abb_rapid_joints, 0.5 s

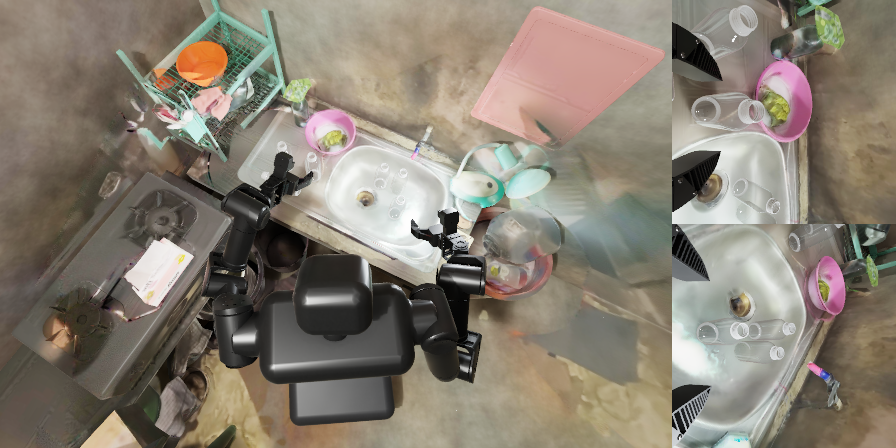R joints 24 -14 -30 -152 -8 71 40, 371 -331 167, 78 24 -58, 27 -96 -4, 94. L joints -30 22 -18 -117 34 77 -1, 571 86 186, 68 -44 -59, -55 -84 -1, 69. Camera -33 -3 1311, 32 -2 -95, -7 -100 -1
T_ROB_R: MoveAbsJ [23.9,-14.4,-30.1,-152.0,-7.5,71.5,39.5], vmax, fine, tool0;
T_ROB_R: g_MoveTo 94.4;
T_ROB_L: MoveAbsJ [-29.7,21.8,-18.3,-116.8,33.8,76.5,-0.9], vmax, fine, tool0;
T_ROB_L: g_MoveTo 68.9;

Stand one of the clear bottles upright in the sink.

T_ROB_L: MoveAbsJ [-37.0,22.6,-22.8,-108.9,37.7,74.6,-0.5], vmax, fine, tool0;
T_ROB_L: g_MoveTo 67.6;
